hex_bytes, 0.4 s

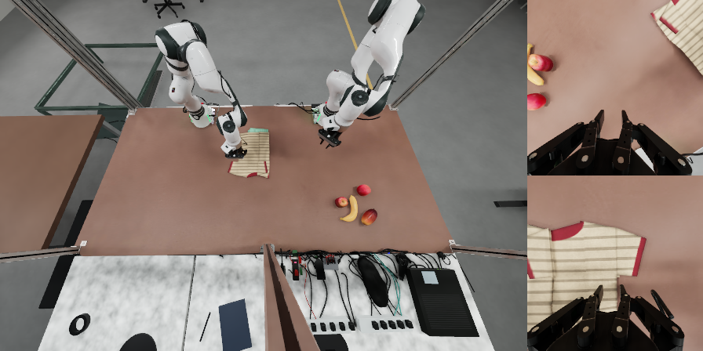R -182 994 520, -1 100 0, -100 -1 0, 38. L 389 803 507, 0 100 1, -72 -1 69, 39. Camera 1040, 0 94 35, 100 0 0

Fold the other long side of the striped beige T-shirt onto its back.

8008008008008008009297FA7FE7F9800800800934
